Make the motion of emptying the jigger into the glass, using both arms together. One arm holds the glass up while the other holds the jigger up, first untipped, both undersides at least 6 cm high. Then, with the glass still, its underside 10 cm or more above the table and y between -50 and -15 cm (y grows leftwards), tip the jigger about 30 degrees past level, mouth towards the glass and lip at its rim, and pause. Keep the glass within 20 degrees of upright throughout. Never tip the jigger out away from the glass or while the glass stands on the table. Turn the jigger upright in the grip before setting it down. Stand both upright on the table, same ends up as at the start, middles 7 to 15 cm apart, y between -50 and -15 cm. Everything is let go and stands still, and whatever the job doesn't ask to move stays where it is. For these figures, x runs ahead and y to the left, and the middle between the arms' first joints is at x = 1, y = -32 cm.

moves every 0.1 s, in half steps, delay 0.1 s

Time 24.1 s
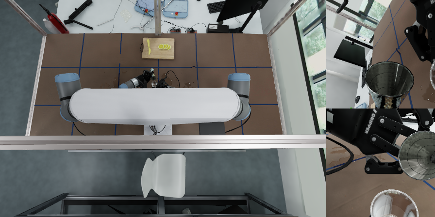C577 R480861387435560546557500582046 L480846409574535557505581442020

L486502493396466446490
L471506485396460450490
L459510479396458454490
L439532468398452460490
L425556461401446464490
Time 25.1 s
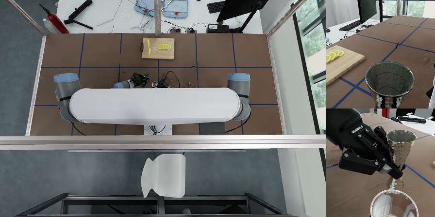C577 R481866387434560545557500582046 L466866402569553549557502418020

R518662487 L488654490
R514650491 L494614494
R510630494 L498584496
R508598496 L500556496
R504572498 L500538498
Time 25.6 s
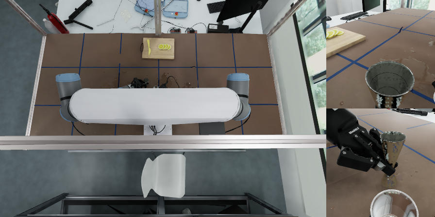C577 R483888385435560545557500582046 L464885401569553549558500419020

R502548498 L500524498
R500532500 L500514498
R500518500 L502508498
R498510500 L502504498
R498506500500500500532 L502504498500500500535
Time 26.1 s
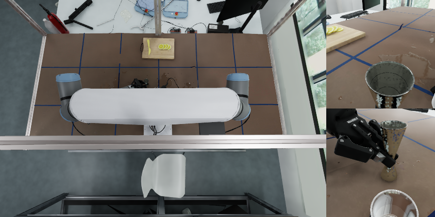C577 R483894385435560545557500582046 L464888401569553549558500419020

R498504500500500500532 L502504498500500500535
R498502500500500500532 L502504498500500500535
R500500500500500500532 L500502498500500500535
R500500500500500500532 L500502500500500500524
R500498500500500500514 L500500500500500500510
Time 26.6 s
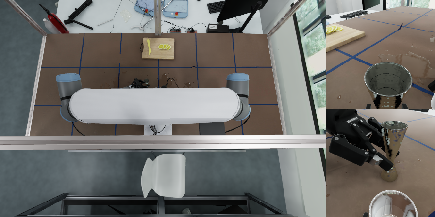C577 R483894385435560545557500582071 L464888401569553549558500419050

hold
hold
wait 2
R508498494500500500510 L492496494500500500534
R518494489500500500510 L484492489500500500534
R539480473500500500510 L461478473500500500533
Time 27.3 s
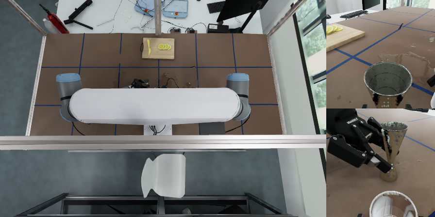C577 R483894385435560545557500582078 L464888401569553549558500419055

R561468460500500500510 L440468458500500500533
R582444443500500500505 L420444443500500500519
R598426432 L403426431500500500505
R596412434 L405412431
R590406439 L410406435
